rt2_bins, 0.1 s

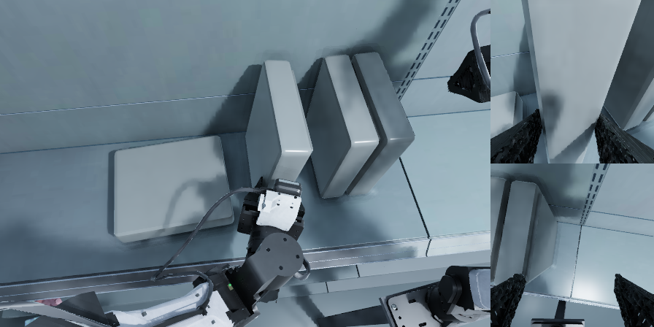R 280 -358 313, 48 1 -88, 0 -100 -1, 94. L 259 -50 134, 89 -41 -22, -43 -90 -7, 54. Camera 43 60 677, 45 -11 -89, -24 -97 0

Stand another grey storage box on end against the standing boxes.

0 128 128 128 128 128 128 0 128 121 127 128 128 129 200
